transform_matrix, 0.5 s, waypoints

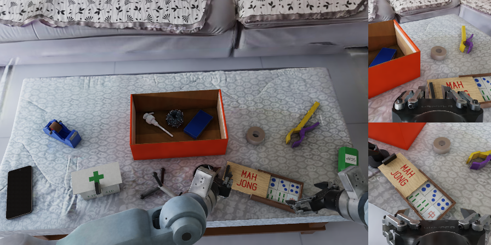R 417 -338 80, 45 25 -86, 44 -90 -4, 100. L 485 -136 94, 63 -43 -65, -51 -86 7, 31. Camera 116 -3 967, 52 -2 -85, -5 -100 0
right matrix: 0.779 0.437 0.450 0.417 0.357 -0.899 0.255 -0.338 0.516 -0.037 -0.856 0.080; gripper: 0.100
left matrix: 0.588 -0.513 0.626 0.485 -0.289 -0.855 -0.430 -0.136 0.756 0.072 -0.651 0.094; gripper: 0.031

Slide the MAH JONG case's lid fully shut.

right matrix: 0.401 0.878 0.260 0.422 0.724 -0.478 0.497 -0.357 0.561 -0.011 -0.828 0.058; gripper: 0.104
left matrix: 0.623 -0.582 0.523 0.509 -0.334 -0.802 -0.495 -0.153 0.708 0.134 -0.694 0.080; gripper: 0.030
